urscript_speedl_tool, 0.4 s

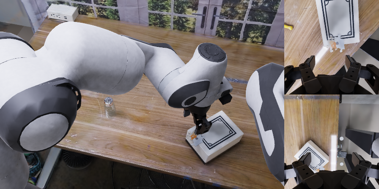R 352 685 377, 1 100 0, -23 0 -97, 85. L 163 829 499, 0 100 1, 41 1 -91, 64. Camera 1003, 0 80 59, 100 0 0

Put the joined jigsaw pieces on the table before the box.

speedl(in_tool([0.000, 0.000, 0.000, 0.00, 0.00, 0.00]), a=5) # right
rq_move(0) # right
speedl(in_tool([0.020, 0.011, 0.059, -0.01, 0.00, -0.12]), a=5) # left
rq_move(64) # left
